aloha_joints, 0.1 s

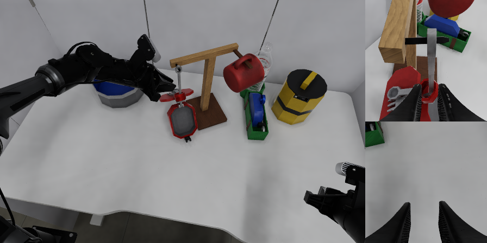R joints -11 44 -29 -3 43 4, 208 -339 204, 61 -10 -79, -15 -99 0, 25. L joints -17 104 -80 -57 42 74, 426 62 237, 38 -70 -61, -84 -53 8, 15. Camera 20 -46 716, 52 9 -85, 17 -98 0
[-0.293, 1.813, -1.390, -0.987, 0.740, 1.296, 0.15, -0.190, 0.765, -0.511, -0.057, 0.743, 0.064, 0.26]

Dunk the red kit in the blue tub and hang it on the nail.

[-0.193, 1.686, -1.261, -0.995, 0.819, 1.350, 0.15, -0.190, 0.765, -0.511, -0.057, 0.743, 0.064, 0.26]
